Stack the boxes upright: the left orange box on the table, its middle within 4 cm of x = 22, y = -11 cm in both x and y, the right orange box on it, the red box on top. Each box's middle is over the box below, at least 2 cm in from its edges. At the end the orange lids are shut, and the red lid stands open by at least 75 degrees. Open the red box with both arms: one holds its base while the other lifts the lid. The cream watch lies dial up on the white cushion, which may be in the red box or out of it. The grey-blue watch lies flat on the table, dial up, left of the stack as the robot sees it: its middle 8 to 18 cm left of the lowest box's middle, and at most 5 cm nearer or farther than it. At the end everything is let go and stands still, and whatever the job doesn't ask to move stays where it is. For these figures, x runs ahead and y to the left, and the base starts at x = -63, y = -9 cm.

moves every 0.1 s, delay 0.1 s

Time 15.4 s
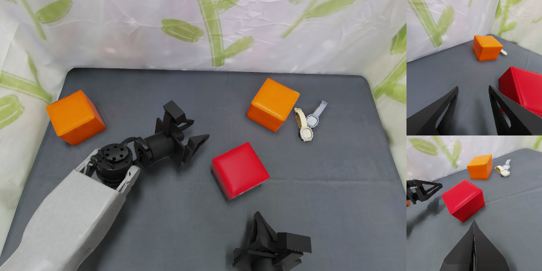C568 R529622254502547588595525484000e580582112 L499622303574541553563486424058e419588174 E500536

L500498500
L500498500
L500498500
L500498500
L500498501
L500498501
L500498500
hold
R500498500
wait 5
R500498500
R500498500
hold
L500498501
R500502509 L509503503
R500507519 L518508505
R499509528501501500500 L526511506
R497506532 L533509506
R490503524 L528504500
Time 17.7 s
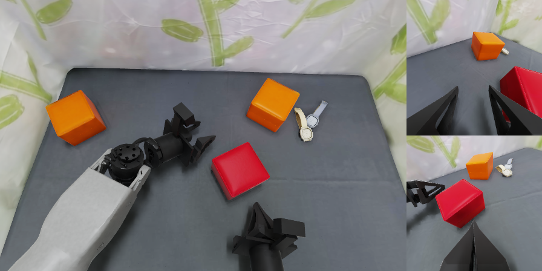C568 R530626260503547588596524484000e578584117 L505627305574542553563485424058e423588176 E500536

R486501517 L522501495
R487499510 L515499492
R486497505 L511499492
R488498502 L504499484
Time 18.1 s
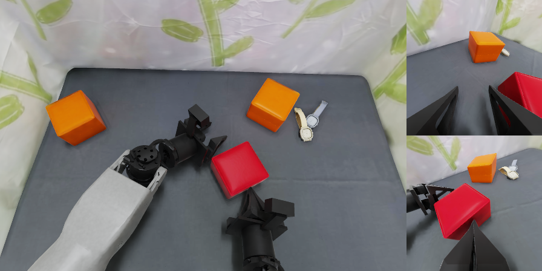C568 R528626267505546589595524482000e574588123 L510628305573542554564487424058e427589176 E500536

R488499500 L500499477
R487498501e490500500 L499500469499503499500
R486498502e490500500 L499502467498503499500
R485497502500498502500 L501501467498503498500
